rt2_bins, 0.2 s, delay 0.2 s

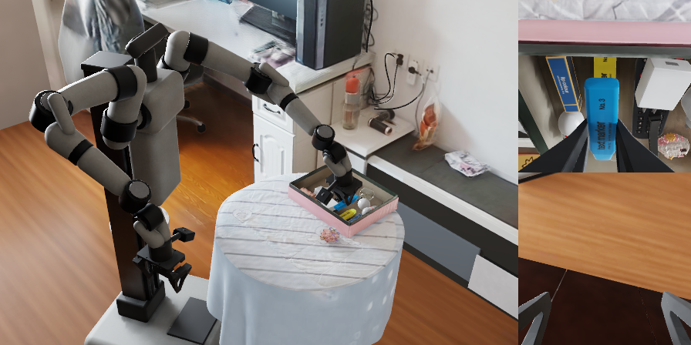R 247 -453 179, -1 0 -100, 98 -22 -1, 89. L 573 160 82, 11 20 -97, -87 49 0, 21. Camera 846 -1387 1249, -29 77 -56, 94 35 0

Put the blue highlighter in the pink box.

0 128 128 128 128 128 128 2 129 128 122 128 127 128 216
